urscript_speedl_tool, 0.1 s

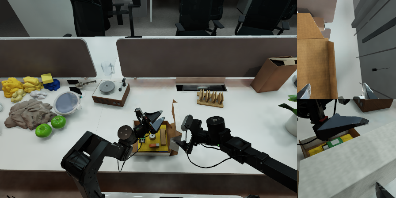R 128 636 344, -75 50 43, 50 0 87, 80. L 51 590 412, 81 -24 53, -22 -97 -9, 56. Camera 819, -1 75 66, 100 2 0

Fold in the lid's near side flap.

speedl(in_tool([0.000, 0.000, 0.000, 0.00, 0.00, 0.00]), a=5) # right
rq_move(17) # right
speedl(in_tool([0.020, 0.116, 0.027, -0.07, -0.43, 0.61]), a=5) # left
rq_move(15) # left
